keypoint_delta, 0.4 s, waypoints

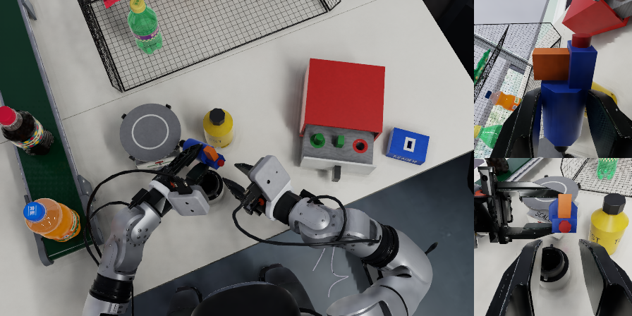R -5 786 206, -75 36 56, 63 13 76, 29. L -62 810 247, 63 15 76, 35 82 -45, 32. Camera 941, 0 96 29, 100 0 0

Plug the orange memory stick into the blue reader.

R500500502498500497504501503 L502499500478472524524518476
